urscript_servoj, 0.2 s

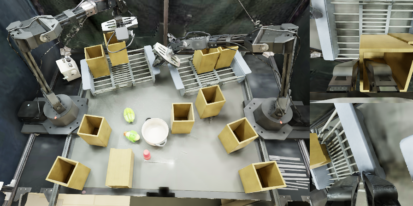R joints -31 25 4 24 25 51, 252 54 95, 14 62 -77, -13 -76 -64, 2. L joints 46 9 -5 2 86 121, 309 198 198, 0 1 -100, -30 95 1, 6. Camera -380 9 831, 49 4 -87, 4 -100 -3
servoj([-0.5338, 0.4326, 0.0659, 0.4274, 0.4397, 0.8977]) # right
rq_move(246) # right
servoj([0.7980, 0.1578, -0.0863, 0.0400, 1.5060, 2.1121]) # left
rq_move(226) # left

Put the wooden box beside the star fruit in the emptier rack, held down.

servoj([-0.5366, 0.4512, 0.0910, 0.4206, 0.4551, 0.8983]) # right
rq_move(243) # right
servoj([0.7987, 0.1386, -0.0521, 0.0340, 1.4727, 2.1179]) # left
rq_move(255) # left
